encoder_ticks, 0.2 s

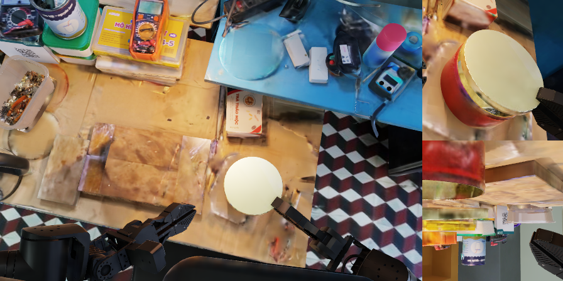R joints 17 -53 48 -87 75 -8 -49, 212 -125 92, 55 83 -8, 5 7 100, 12. L joints 1 79 -74 -139 -1 19 22, 172 95 125, 54 -58 -61, -84 -29 -46, 7. Camera 157 38 931, 23 3 -97, 11 -99 0
2238,1442,2591,1061,2901,1957,1493,12,2063,2943,1201,471,2035,2266,2301,7

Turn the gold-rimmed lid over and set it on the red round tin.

2238,1442,2591,1061,2901,1957,1493,0,2068,2943,1205,471,2035,2266,2301,6
